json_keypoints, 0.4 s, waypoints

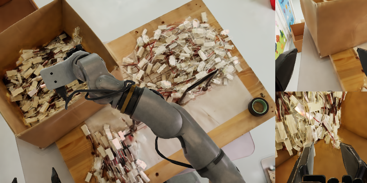R 446 17 142, 57 13 -81, 83 -8 56, 37. L 231 215 147, 92 -23 -32, -24 -97 1, 82. Camera 107 19 873, 25 -14 -96, -48 -87 0
{"right": {"points": [378.4, 0.9, 240.2, 422.6, 19.2, 126.5, 469.7, 14.6, 158.4]}, "left": {"points": [120.9, 243.1, 185.2, 218.8, 165.9, 147.2, 243.3, 264.7, 146.0]}}

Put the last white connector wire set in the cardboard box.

{"right": {"points": [345.1, -56.8, 323.3, 370.8, -38.5, 204.6, 418.0, -51.1, 224.5]}, "left": {"points": [120.8, 243.1, 185.2, 218.9, 166.0, 147.3, 243.2, 264.8, 146.0]}}
